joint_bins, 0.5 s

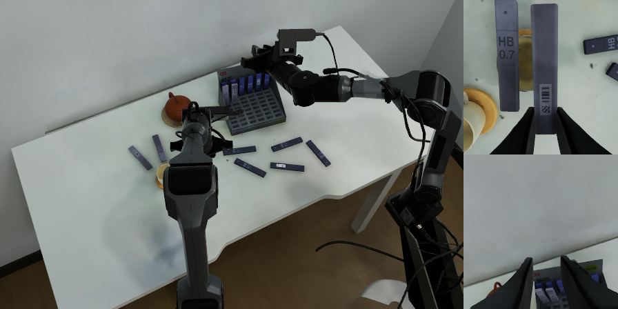R joints 51 101 -77 92 -44 -66, 471 -91 301, 95 -5 -32, -14 -96 -26, 26. L joints -15 113 -78 -2 50 -2, 374 130 81, 15 -8 -99, -44 -90 1, 17. Camera -250 365 1123, 48 -25 -84, -46 -89 0

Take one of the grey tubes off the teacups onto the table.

128 128 128 128 128 128 64 93 115 148 145 126 13 7
